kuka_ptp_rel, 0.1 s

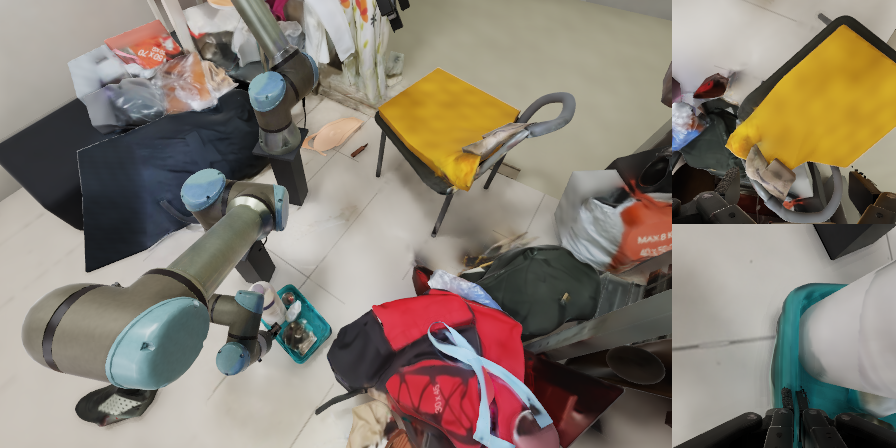R joints 6 -31 140 -178 -90 -55, 157 -417 85, -3 36 -93, 48 82 30, 5. L joints 72 -125 111 -104 -82 -14, 382 257 774, 48 0 -88, 2 100 1, 88. Camera 473 -548 1157, -19 48 -86, 96 28 -5

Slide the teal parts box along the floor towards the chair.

R: PTP_REL {A1 0.43, A2 0.20, A3 0.28, A4 -0.69, A5 0.01, A6 0.00}
R: GRIP(0.3)
